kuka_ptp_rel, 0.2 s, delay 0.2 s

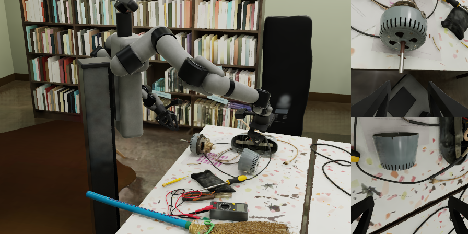R joints -33 71 -41 -91 -22 -34 -43, 498 -304 193, 24 36 -90, 74 53 41, 89. L joints 54 93 18 -147 59 11 -13, 288 104 104, 34 -73 -59, -70 -61 37, 44. Torso joints 689. Base. Camera -393 -1579 826, 35 87 -34, 93 -38 0

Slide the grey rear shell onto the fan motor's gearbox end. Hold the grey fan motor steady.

R: PTP_REL {A1 1.55, A2 -2.68, A3 1.02, A4 2.77, A5 -2.54, A6 -1.17, A7 1.03}
R: GRIP(89.0)
L: PTP_REL {A1 -0.66, A2 -3.22, A3 -1.72, A4 1.22, A5 -2.90, A6 -0.09, A7 -1.24}
L: GRIP(45.1)
